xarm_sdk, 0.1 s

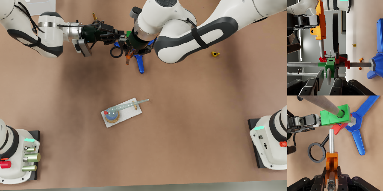R 331 41 173, 6 35 -94, -18 -92 -35, 22. L 444 73 145, -8 -100 0, 0 0 -100, 26. Camera -185 -6 1067, 34 0 -94, -5 -100 -2
right.set_servo_cartesian([330.9, 40.6, 173.1, -159.5, 0.5, -10.9])
right.set_gripper_position(212)
left.set_servo_cartesian([444.3, 73.2, 145.1, -89.9, 0.0, 175.7])
left.set_gripper_position(250)

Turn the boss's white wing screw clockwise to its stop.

right.set_servo_cartesian([329.5, 37.5, 174.9, -159.7, 0.2, -10.8])
right.set_gripper_position(0)
left.set_servo_cartesian([444.3, 73.3, 145.1, -89.9, 0.0, 175.7])
left.set_gripper_position(246)
